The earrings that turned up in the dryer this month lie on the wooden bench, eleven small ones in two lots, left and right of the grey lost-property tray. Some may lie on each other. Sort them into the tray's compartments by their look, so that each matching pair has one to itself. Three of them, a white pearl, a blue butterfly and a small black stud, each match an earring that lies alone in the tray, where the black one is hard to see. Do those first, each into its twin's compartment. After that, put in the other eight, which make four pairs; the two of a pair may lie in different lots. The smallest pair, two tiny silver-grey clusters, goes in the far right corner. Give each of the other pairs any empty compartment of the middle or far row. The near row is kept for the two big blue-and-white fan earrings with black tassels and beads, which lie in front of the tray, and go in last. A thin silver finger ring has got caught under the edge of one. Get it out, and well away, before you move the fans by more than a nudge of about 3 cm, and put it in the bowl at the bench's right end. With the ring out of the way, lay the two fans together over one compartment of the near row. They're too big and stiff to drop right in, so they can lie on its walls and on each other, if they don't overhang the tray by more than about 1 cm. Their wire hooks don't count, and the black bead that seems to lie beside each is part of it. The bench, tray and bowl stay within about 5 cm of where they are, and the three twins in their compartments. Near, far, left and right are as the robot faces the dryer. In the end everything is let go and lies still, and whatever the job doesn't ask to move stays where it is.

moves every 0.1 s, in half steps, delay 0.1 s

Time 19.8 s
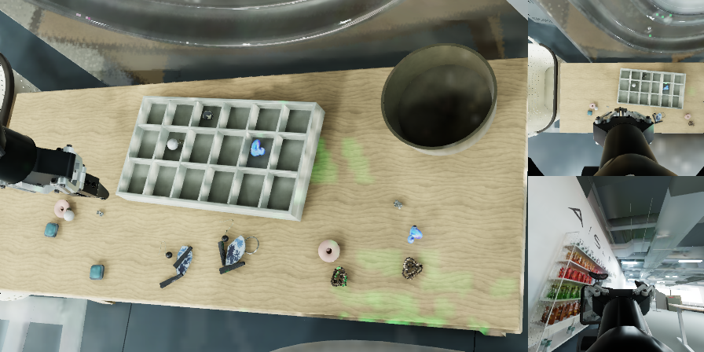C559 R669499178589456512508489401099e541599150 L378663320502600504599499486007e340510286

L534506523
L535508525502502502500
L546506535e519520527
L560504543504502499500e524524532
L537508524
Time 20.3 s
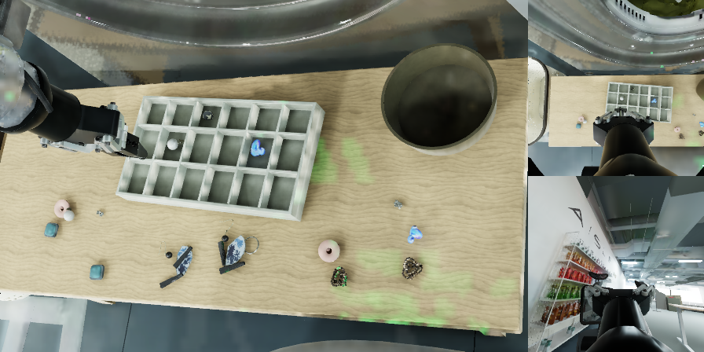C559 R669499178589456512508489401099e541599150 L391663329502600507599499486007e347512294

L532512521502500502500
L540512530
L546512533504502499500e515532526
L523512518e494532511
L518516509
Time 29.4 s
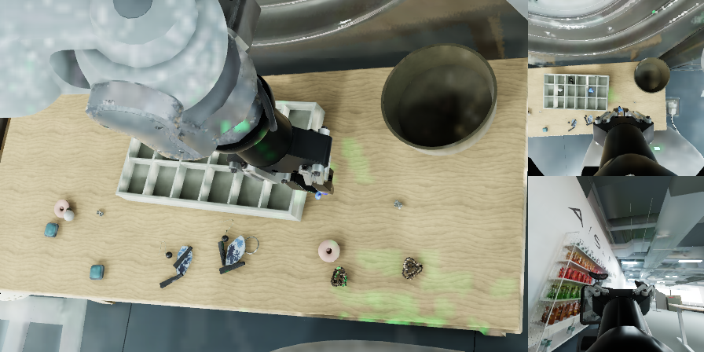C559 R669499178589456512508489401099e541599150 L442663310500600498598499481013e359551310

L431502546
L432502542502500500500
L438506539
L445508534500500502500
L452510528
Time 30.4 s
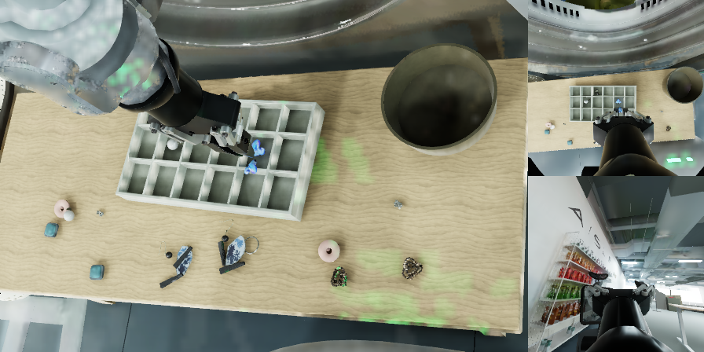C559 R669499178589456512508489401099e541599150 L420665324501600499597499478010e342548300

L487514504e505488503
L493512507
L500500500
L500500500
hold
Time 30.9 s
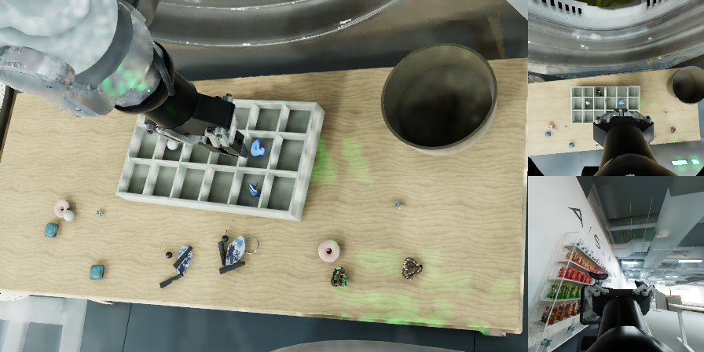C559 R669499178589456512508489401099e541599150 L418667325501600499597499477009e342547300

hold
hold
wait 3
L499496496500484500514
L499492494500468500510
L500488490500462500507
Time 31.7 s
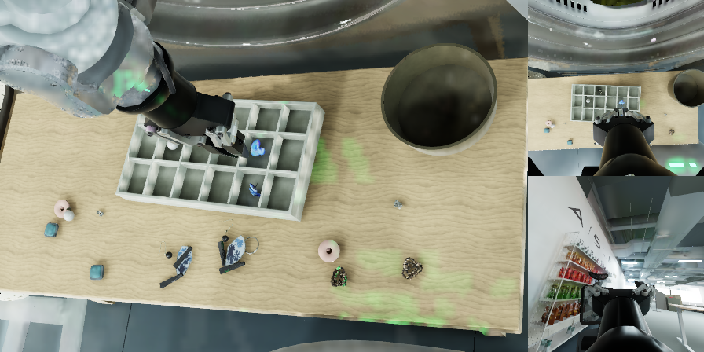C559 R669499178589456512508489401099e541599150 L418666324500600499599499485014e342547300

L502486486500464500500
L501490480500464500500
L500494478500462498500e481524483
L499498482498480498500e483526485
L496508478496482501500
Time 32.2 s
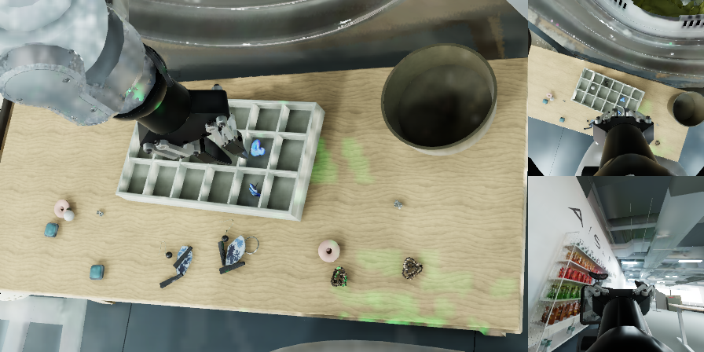C559 R669499178589456512508489401099e541599150 L418663322501600500599499517018e340548298

L496510478498474500500
L501506480500478500500
L499508482498478500500
L501510484498474500500e490532488
L499514480498474498500
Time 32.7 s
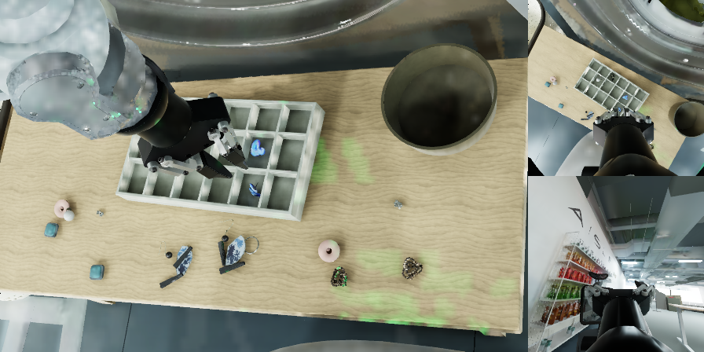C559 R669499178589456512508489401099e541599150 L418664319501600500593499537018e338552296

L496514478496486499500
L496508487
L499504494
hold
hold
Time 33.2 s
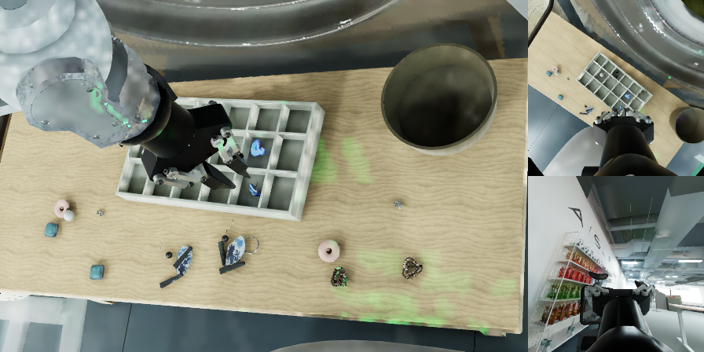C559 R669499178589456512508489401099e541599150 L418666317501600499589499545018e336557294

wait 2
L500502500500488500508
L500504500500474502508
L501512494500468500500
L502518487498470500496
L500516486498470500495
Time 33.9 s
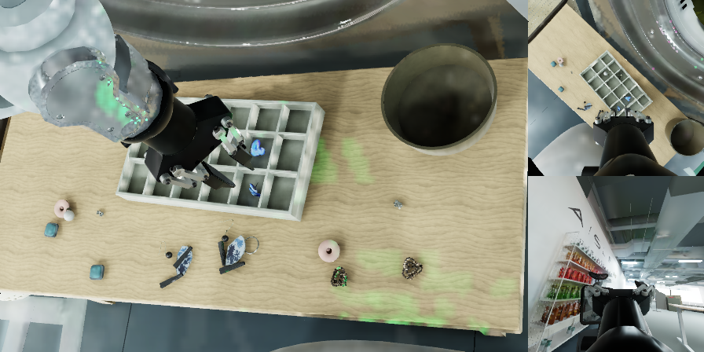C559 R669499178589456512508489401099e541599150 L418666318501600501580499560025e336561293

L500514490498470500500
L500516490498482500500
L500518490
L501516494
L502514498
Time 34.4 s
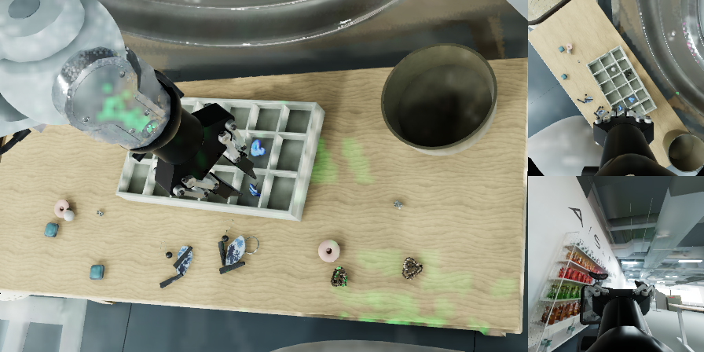C559 R669499178589456512508489401099e541599150 L418669317501600500569499573021e335566291

L500514498
L500512500
L500512500
L502514498
L501514496
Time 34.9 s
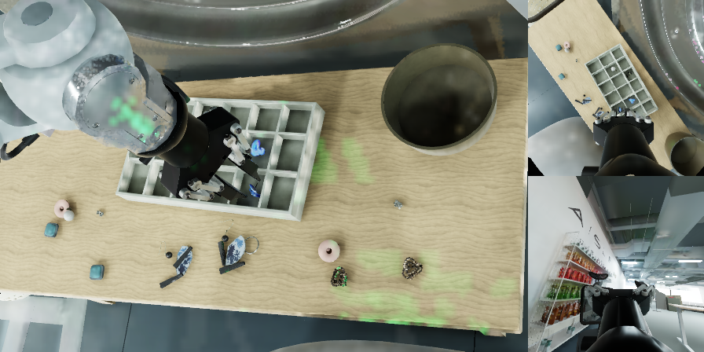C559 R669499178589456512508489401099e541599150 L418672317501600500569499573021e336566292

L502514498
L502508498
L502504498
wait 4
L500500500
hold
L500498500
hold
L500498500500500500487
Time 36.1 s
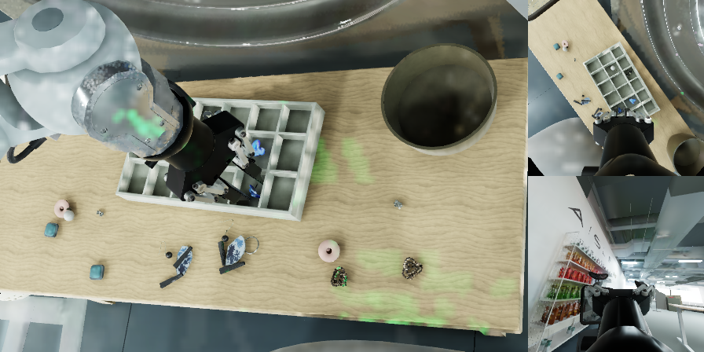C559 R669499178589456512508489401099e541599150 L418674317500600500569499572021e337567292

L502498500500500498487
L502500500500500498491
L502500500498500498493
L502492498498500498493
L502482500500498498493
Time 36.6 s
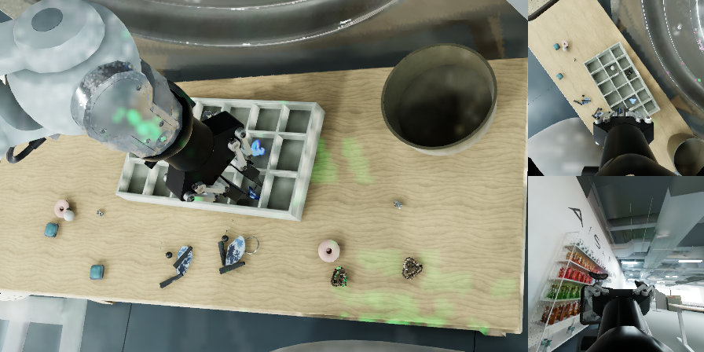C559 R669499178589456512508489401099e541599150 L418674317500600500569500572015e336566292

L502458500
L500440500
L501458504
L499484506
L498496502
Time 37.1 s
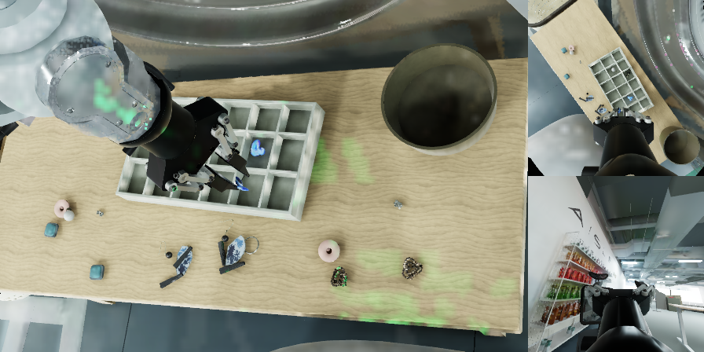C559 R669499178589456512508489401099e541599150 L418665317501600500568499573015e335565290

hold
hold
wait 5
L507498517500506500490
L514496532498508500490
L516496536500506500490
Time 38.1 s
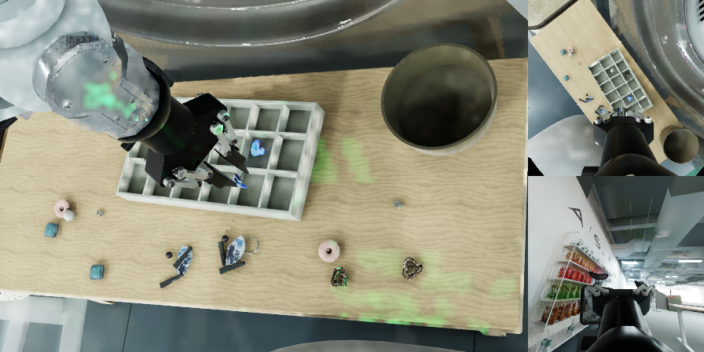C559 R669499178589456512508489401099e541599150 L418664318501600499570500571015e335565291

L517506528500508500490
L511514518500508502490
L507514519500506502490
L506512511500506500490
L503512508
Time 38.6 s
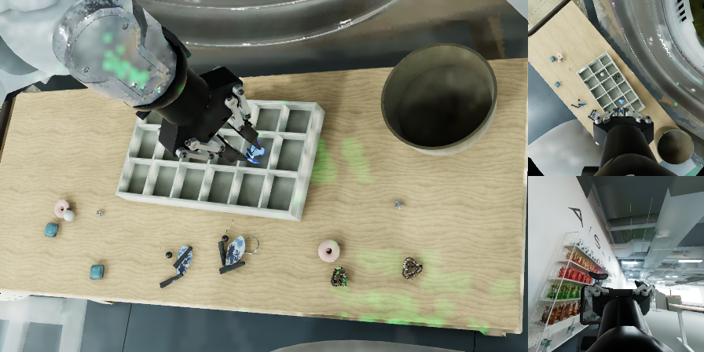C559 R669499178589456512508489401099e541599150 L421665324501600499574500567015e339566294

L500516502
L498520498
L497518496e505496507
L497516496e505494507
L498506502500500502514
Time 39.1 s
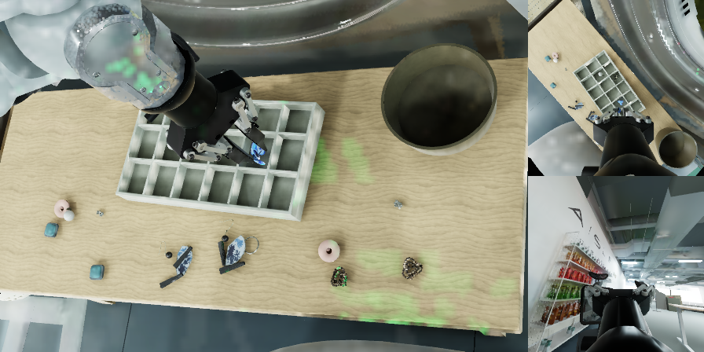C559 R669499178589456512508489401099e541599150 L422669324501600499575499566015e340567295

L501502504500500502507
L500504500500500500505
hold
L498504498
L498504498
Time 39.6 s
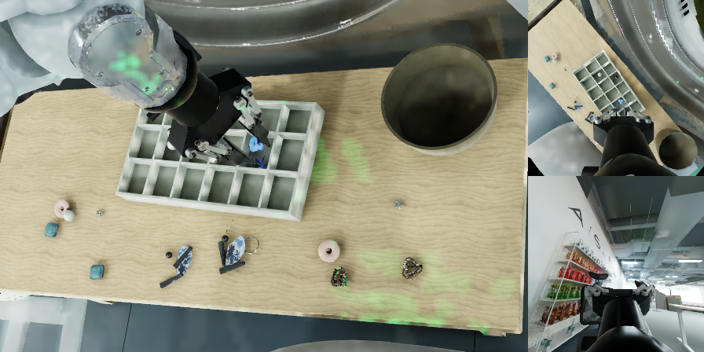C559 R669499178589456512508489401099e541599150 L422669325501600500575499566022e340566295

L498502498
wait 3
L500484500
L500464500
L476460500500504500509
L447464499502506500509
L441474500502502500507
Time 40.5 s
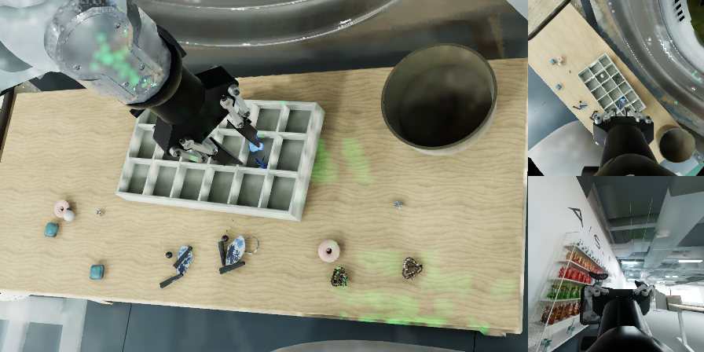C559 R669499178589456512508489401099e541599150 L419664324501600499577500564026e337565293

L436484503502502500496
L429494500502504500495
L420498497
L441498498e468470467
L441500498500502502500e472464468
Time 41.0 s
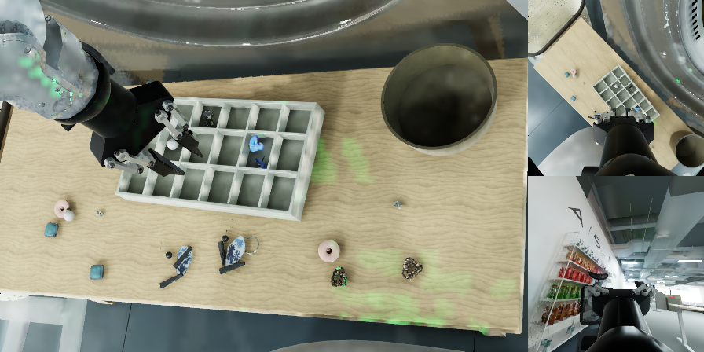C559 R669499178589456512508489401099e541599150 L403663322501600499579500562026e327560282

L436494503
L424492507504502499500
L444496503
L443498498500500500500e478466467
L437500497502504500500e477464461
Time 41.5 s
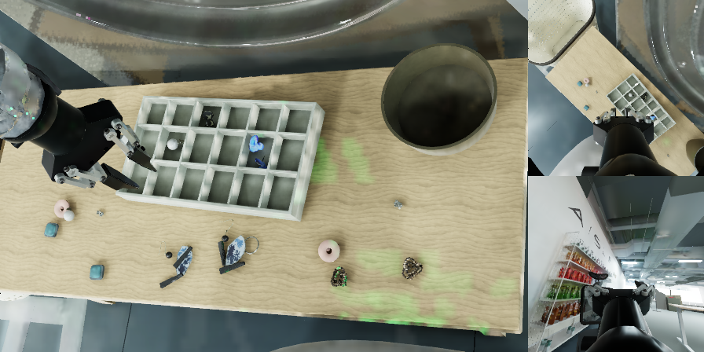C559 R669499178589456512508489401099e541599150 L389664320501600498581500559026e320554273

L423488511506504501500
L446486517
L444496503502500500500
L435502499
L422504497500500500500
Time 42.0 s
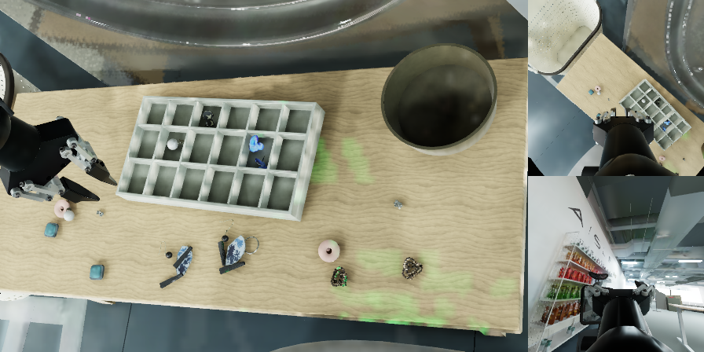C559 R669499178589456512508489401099e541599150 L374664320501600499584500555026e315550264

L443502498
L453506500502500502500
L462512500
L463514498500502500500
L469512497
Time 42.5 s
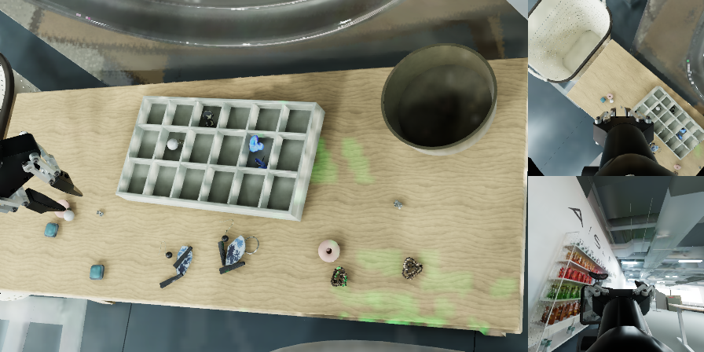C559 R669499178589456512508489401099e541599150 L362666319501600499585499553026e312549256

L473510498
L479508497
L481506497
L484506499
L484506499500502500500
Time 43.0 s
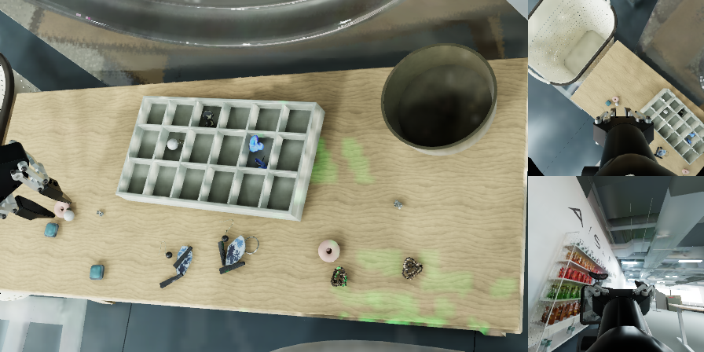C559 R669499178589456512508489401099e541599150 L357668319501600499585499553026e311549253

L484506499
L488504500
L494502499
hold
hold
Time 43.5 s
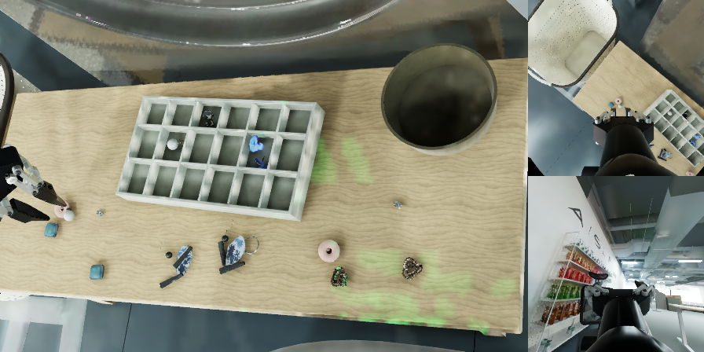C559 R669499178589456512508489401099e541599150 L354669318501600499585500552026e311549252

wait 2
L500516502
L500534502
L498536498
L500528498
L500518500
L500512500
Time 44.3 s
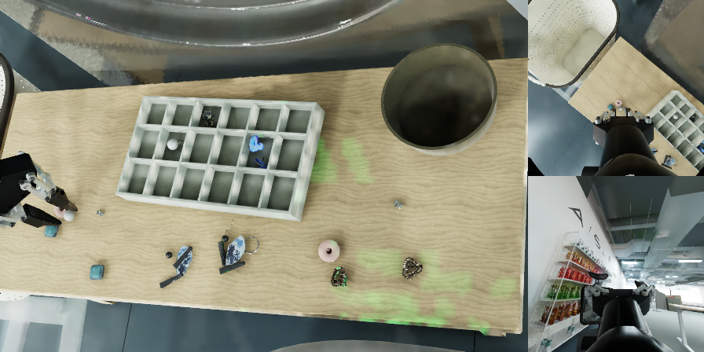C559 R669499178589456512508489401099e541599150 L354675319501600499585499552026e312550255

L500506500500500502483e504490513
L500502500500500502483e504488511
L499496506500500502488
L499496508
L502488510
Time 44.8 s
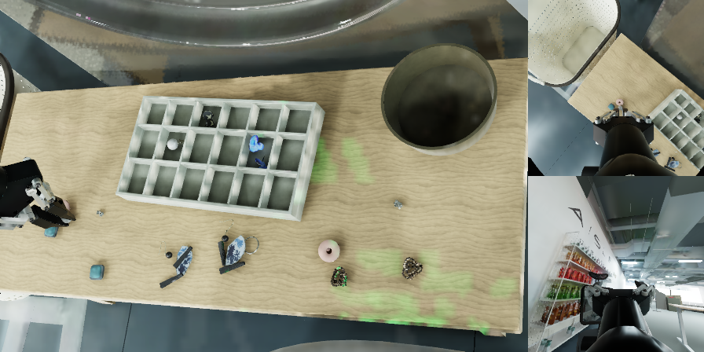C559 R669499178589456512508489401099e541599150 L354677318500600499585500552010e312548257

L500484500
L502454502
L505428503
L506448509
L504478510
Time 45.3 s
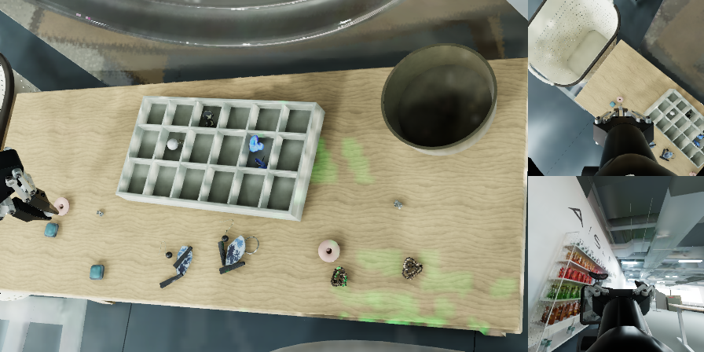C559 R669499178589456512508489401099e541599150 L354668318500600498585501552010e311548253

L502496502
hold
hold
hold
hold
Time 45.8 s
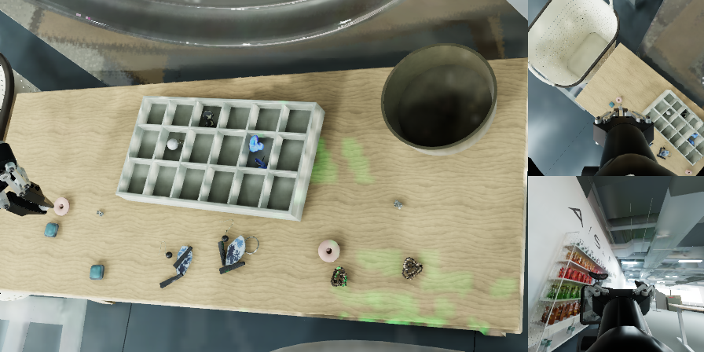C559 R669499178589456512508489401099e541599150 L354666318500600499585500552010e311548252

hold
hold
L526492510500512500500
L554484517500522500500
L571482524502524500500
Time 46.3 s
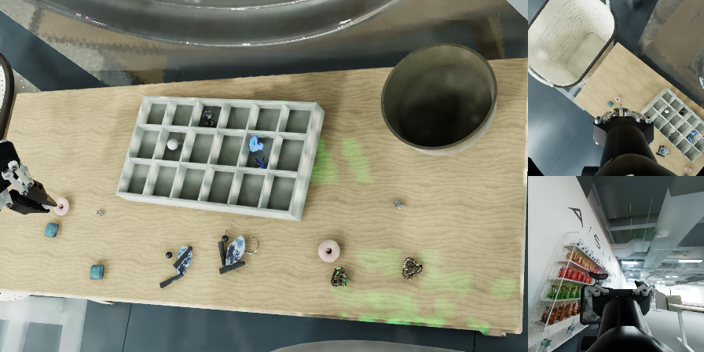C559 R669499178589456512508489401099e541599150 L357666319500600499587500549010e312548254

L576488528502520500500
L573492526500518500500
L575496526500518500500
L575498526500518500500
L573502522500520500500
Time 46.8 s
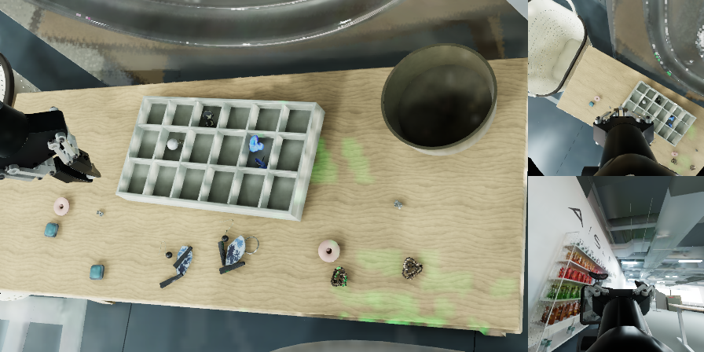C559 R669499178589456512508489401099e541599150 L374663325501600499594499535010e317547268

L569506523500520500500
L560510520500518500500
L551510516500516500500
L534508508500512502500
L526510508500512502500
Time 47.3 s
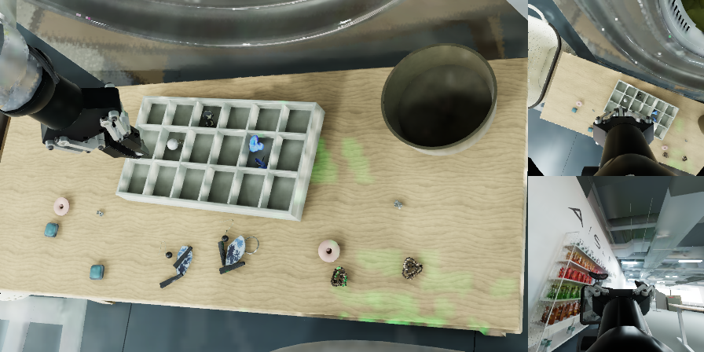C559 R669499178589456512508489401099e541599150 L389664329501600499598499521010e324546281

L524510508500514500500
L522510508498514500500
L517508507500510502500
L511506506
L504510501
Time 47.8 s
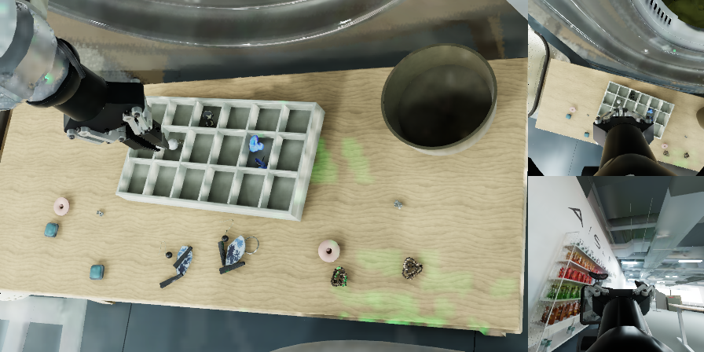C559 R669499178589456512508489401099e541599150 L394666331500600499599500512010e328547286

L502514500
L498516500
L498516498
L496514499
L498510498498500500508
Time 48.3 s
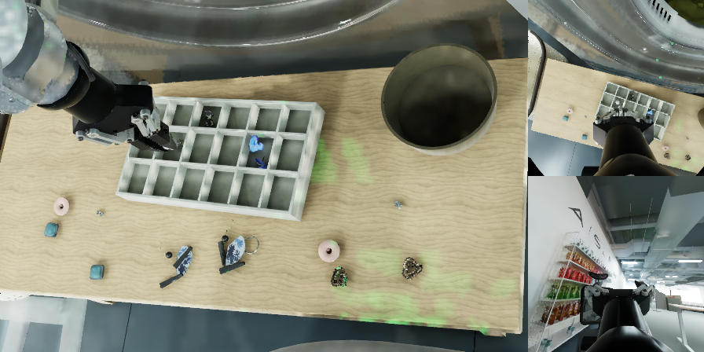C559 R669499178589456512508489401099e541599150 L394668331501600500599499511010e329548287

L496506501498500500508
L498504498498500500506
L498504498
hold
hold
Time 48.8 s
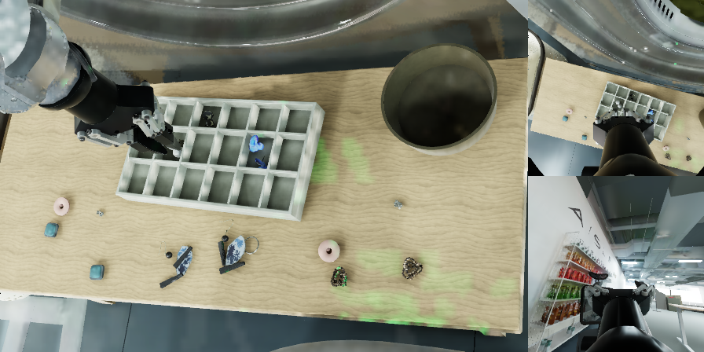C559 R669499178589456512508489401099e541599150 L394669331501600499599499511017e329548287

hold
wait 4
L500482500
L500464500
L479456495502516500506
L458460489504530499506
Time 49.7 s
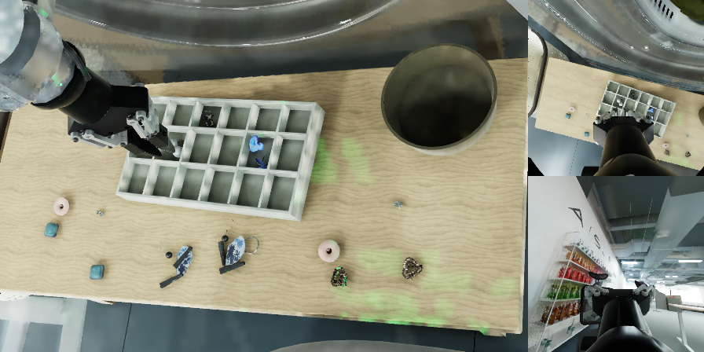C559 R669499178589456512508489401099e541599150 L393666330500600498600500508017e328547285

L438478480504530497505
L431494473502528498500
L441500478500518500500
L447506477500516500500e498428486
L450500494504522499500
